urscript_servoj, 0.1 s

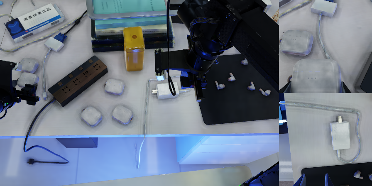R joints 22 97 96 -83 -8 -62, 294 -162 162, 0 14 -99, 100 -9 -1, 24. L joints 7 88 37 11 19 15, 387 288 53, 73 -25 -64, -30 -95 3, 59. Camera 21 -2 688, 43 -7 -90, -11 -99 3
servoj([0.3816, 1.6925, 1.6687, -1.4456, -0.1400, -1.0894]) # right
rq_move(187) # right
servoj([0.1144, 1.5364, 0.6374, 0.1995, 0.3357, 0.2534]) # left
rq_move(83) # left

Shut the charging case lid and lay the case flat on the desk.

rq_move(190) # right
servoj([0.1576, 1.5648, 0.5691, 0.2354, 0.2913, 0.2810]) # left
rq_move(200) # left
